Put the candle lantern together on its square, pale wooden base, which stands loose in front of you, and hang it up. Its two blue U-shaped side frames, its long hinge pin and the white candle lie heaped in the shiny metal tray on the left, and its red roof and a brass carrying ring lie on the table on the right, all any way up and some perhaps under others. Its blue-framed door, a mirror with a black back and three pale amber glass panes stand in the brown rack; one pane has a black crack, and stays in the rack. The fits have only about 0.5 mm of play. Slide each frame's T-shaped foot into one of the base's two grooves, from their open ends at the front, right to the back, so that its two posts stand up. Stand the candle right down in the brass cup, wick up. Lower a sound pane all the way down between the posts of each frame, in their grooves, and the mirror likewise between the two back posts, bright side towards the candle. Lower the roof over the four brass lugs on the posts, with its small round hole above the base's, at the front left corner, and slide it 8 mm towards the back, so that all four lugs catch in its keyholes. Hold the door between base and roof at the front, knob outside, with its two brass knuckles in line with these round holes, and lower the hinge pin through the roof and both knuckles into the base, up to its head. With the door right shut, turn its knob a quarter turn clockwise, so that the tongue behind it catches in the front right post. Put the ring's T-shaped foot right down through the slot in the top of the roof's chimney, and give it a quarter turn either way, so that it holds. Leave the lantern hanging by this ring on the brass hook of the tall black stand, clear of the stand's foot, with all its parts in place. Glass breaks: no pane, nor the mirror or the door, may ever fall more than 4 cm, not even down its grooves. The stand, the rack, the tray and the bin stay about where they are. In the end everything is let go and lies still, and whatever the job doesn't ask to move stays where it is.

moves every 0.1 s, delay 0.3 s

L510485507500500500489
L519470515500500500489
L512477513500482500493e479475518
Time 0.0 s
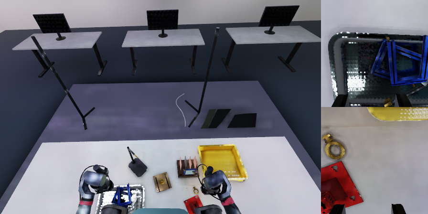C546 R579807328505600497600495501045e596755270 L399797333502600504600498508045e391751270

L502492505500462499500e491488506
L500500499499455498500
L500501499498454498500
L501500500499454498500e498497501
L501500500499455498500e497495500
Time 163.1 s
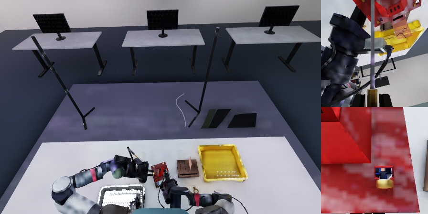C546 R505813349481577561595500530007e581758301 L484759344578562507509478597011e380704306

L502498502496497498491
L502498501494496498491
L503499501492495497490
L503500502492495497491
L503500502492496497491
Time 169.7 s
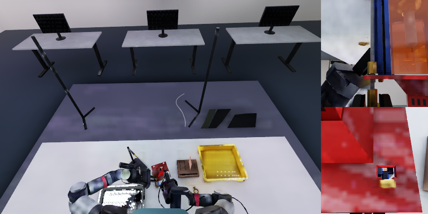C546 R505813349481577561595499530007e581758301 L486794346582557503495501600011e387731307

hold
L499499500
L498498500
L497497500500500499491
L496497501
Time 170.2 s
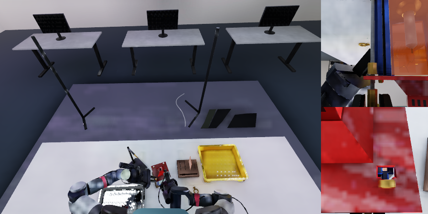C546 R505813349481577561595500530007e581758301 L485794346582557503495501600011e387731307

L497500501
L498503501
L499503501
L499503501
L499504501
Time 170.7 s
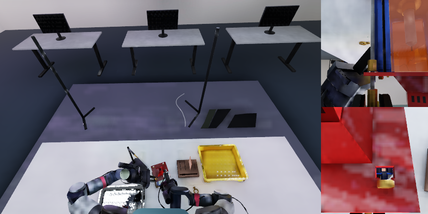C546 R505813349481577561595500530007e581758301 L485794346583556503496501600011e386731306

L499504501
L499504501
L499504501
L499505501
L499503501
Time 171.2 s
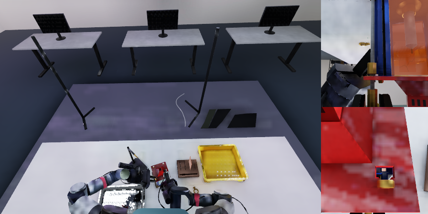C546 R505813349481577561595500530007e581758301 L485794346583556503496501600011e387732306

L499503501
L499504501
L499504501
L499504501
L499503501
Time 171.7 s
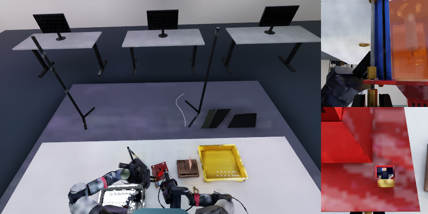C546 R505813349481577561595500530007e581758301 L485796346583556503496501600011e387733306

L499503501
L499503501
L499502501
hold
hold
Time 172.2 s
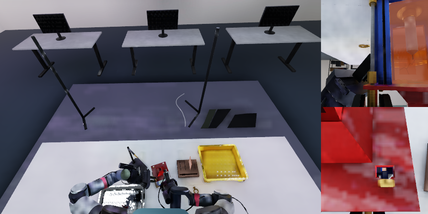C546 R505813349481577561595500530007e581758301 L485797346583556503496501600011e387733306

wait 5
L499501500500500500516
L499501500500500500516
L491488500500500500512
L483474498
L477468499
L476469498
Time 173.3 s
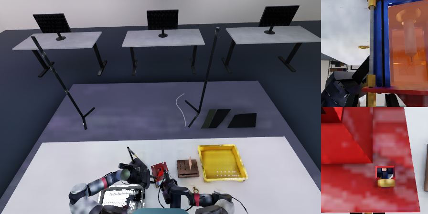C546 R505813349481577561595500530007e581758301 L484797346582556503495501600024e387733305

L486482499
L495495499
L501499498
L501499498
L501499498
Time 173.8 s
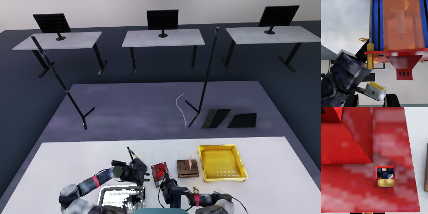C546 R505813349481577561595500530007e581758301 L475785347582556504495501600025e381724301

L501499498
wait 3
R499500500498500504494
R499500500497500508494
R500499500496500511494
R500499500496500512494
R500499501495500514494
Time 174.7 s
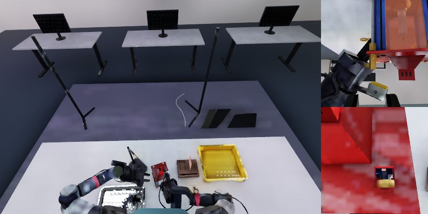C546 R504813349478577560595504530007e582757301 L475785346583556503496501600025e381724301

R500499500494500517494
R500499500494500519494
R500500500494501518494
R501500501494501518494
R501500501494500518494
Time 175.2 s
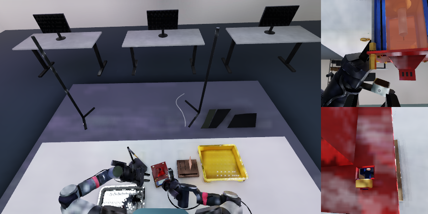C546 R504812349458573553590531529007e591753297 L475785346583556503496501600025e381724301

R501500501494500518494
R501500500494500518494
R501500500494501518494
R501500500493501518494
R501500501493500518494
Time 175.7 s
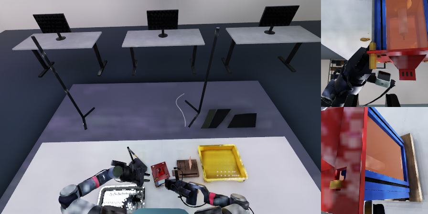C546 R503812349437562547576560525007e598749293 L475785346583556503496501600025e381724301

R501500501494500518494
R500500500494500518494
R499501500494500518494
R499500500494500519494
R499500500494500519494
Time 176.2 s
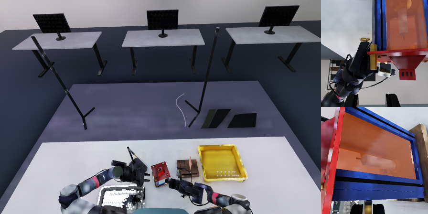C546 R504812349418540541549586515007e599748293 L475785346583556503496501600025e381724301

R499500500494500518494
R499500500494500518494
R499500500494500518494
R498499501494500518494
R498500501496500511494
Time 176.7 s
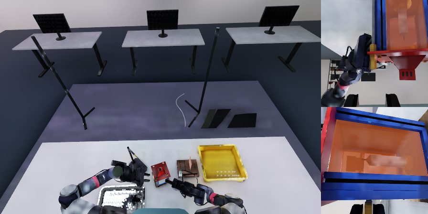C546 R503812349409514538517598506007e592753295 L475785346583556503496501600025e381724301

R498500500499500503494
hold
hold
hold
hold
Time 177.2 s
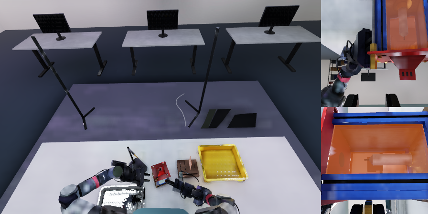C546 R503812349407499538498600499007e584759296 L475785346583556503496501600025e381724301

R500499500500500500517
R500500500500500500517
R505500496500500500513
R510499493
R513498491
R512498491
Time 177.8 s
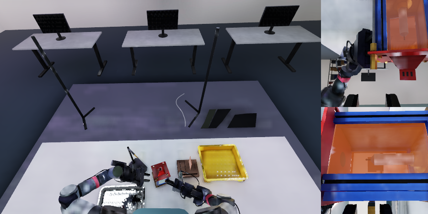C546 R503811349407498538498600499021e584758296 L475785346583556503496501600025e381724301

R512498490
R510498492
R501488482500500499508
R493476470500500500508
R491472463499500500512
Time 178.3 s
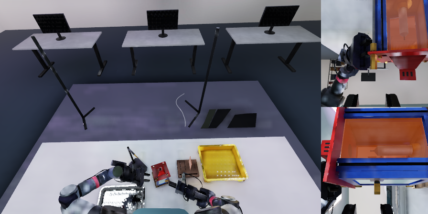C546 R508810345407498537498600499022e590756292 L475785346583556503496501600025e381724301

R491473464499500500508
R491472465499500500512
R491472465499500500509
R496484479499500500505
R500496493
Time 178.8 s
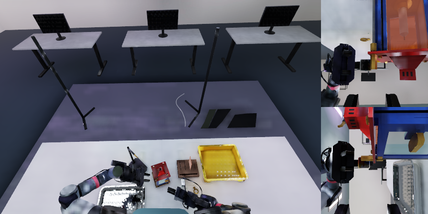C546 R505799331407498537498600500036e599751284 L475785346583556503496501600025e381724301

R501502500
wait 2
R502503500502501497500e500500497
R505510502507502492500e501500491
R511520505512504484500e502500483
R520530509517506476500e503498476
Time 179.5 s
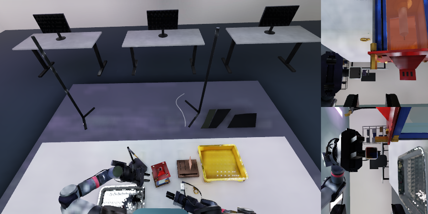C546 R502792323407499538499600500044e604748277 L475785346583556503496501600025e381724301

R530536511520506469500e503496470
R544541513521506463500e503494466
R559543513521506459500e503491464
R572542511518505456500e502489464
R580536508515503455500e502487466
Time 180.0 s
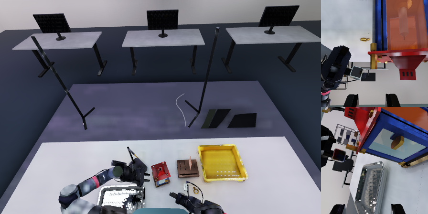C546 R513806327416525548541588526044e605746267 L475785346583556503496501600025e381724301

R582527505512502457500e501486469
R576519500508501463500e500487474
R561511497505501472500e500489480
R538505498502501483500e499494487
R514501499501501493500e499498495
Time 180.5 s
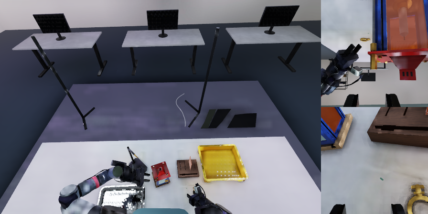C546 R552824331455563564589523541044e606741251 L475785346583556503496501600025e381724301

hold
hold
R498501499
R498501499
hold
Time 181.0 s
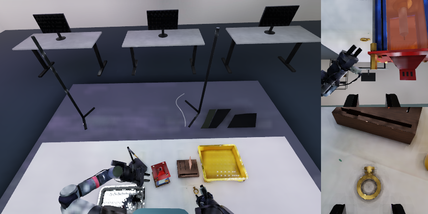C546 R565826330470569566592501540044e606738246 L475785346583556503496501600025e381724301

hold
hold
R499503502
R498506505
R498507507
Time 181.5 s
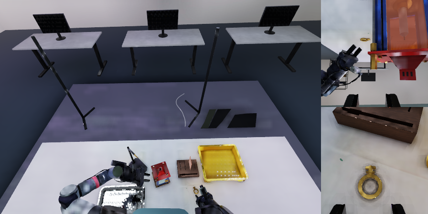C546 R565826330470569566592502540044e606738246 L475785346583556503496501600025e381724301

R497507507
R497507507
R497507506500501499500
R498507507
R497507506
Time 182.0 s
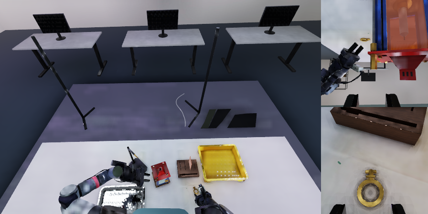C546 R564829332470569566592502540044e605741248 L475785346583556503496501600025e381724301

R498507507501500499500
R498507506
R498506506
R498504505
R499503503
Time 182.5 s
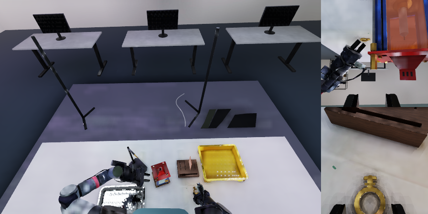C546 R562832336471569567592501539044e602745250 L475785346583556503496501600025e381724301

R500503501
R500503501
R500503501
R501503500
R501503499
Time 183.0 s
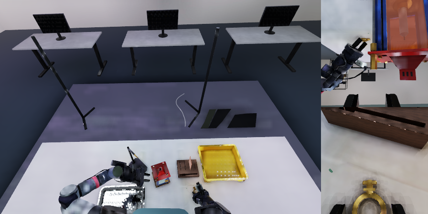C546 R561834337471569567592500539044e601747252 L475785346583556503496501600025e381724301

R502504499
R502505499
R502504498
R500500500500500500500
hold
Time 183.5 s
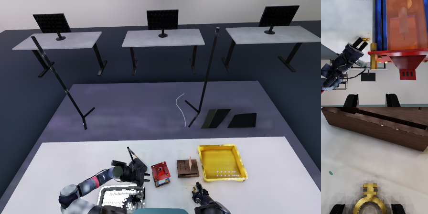C546 R561834338471568567592500540045e601747252 L475785346583556503496501600025e381724301

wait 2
R501500500499501499500
hold
R500500499499500499460
R500500499499500499460
R500500500499500500463
R500500500500500500463
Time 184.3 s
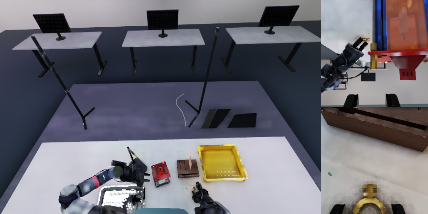C546 R561834339472568567592500539041e601747252 L475785346583556503496501600025e381724301

R500500500500500500463
R500486501
R500473501
R489463506
R479460509
